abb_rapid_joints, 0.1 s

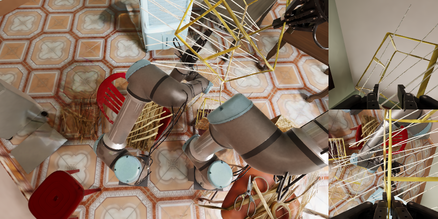R joints 40 -86 41 -30 -53 -36, 450 -286 1097, 33 55 -77, 21 75 62, 7. L joints 53 -43 86 -281 -99 97, 571 -113 934, 30 -44 85, -76 43 49, 37. Camera -22 58 1471, 38 0 -93, 6 -100 2
T_ROB_R: MoveAbsJ [40.1,-85.8,41.2,-30.3,-52.9,-35.7], vmax, fine, tool0;
T_ROB_R: g_MoveTo 6.8;
T_ROB_L: MoveAbsJ [52.8,-43.3,85.7,-281.3,-99.4,97.3], vmax, fine, tool0;
T_ROB_L: g_MoveTo 36.8;

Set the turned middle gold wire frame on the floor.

T_ROB_R: MoveAbsJ [36.7,-83.6,38.4,-20.8,-47.6,-45.6], vmax, fine, tool0;
T_ROB_R: g_MoveTo 0.1;
T_ROB_L: MoveAbsJ [54.3,-48.4,92.0,-275.0,-102.8,97.3], vmax, fine, tool0;
T_ROB_L: g_MoveTo 36.5;
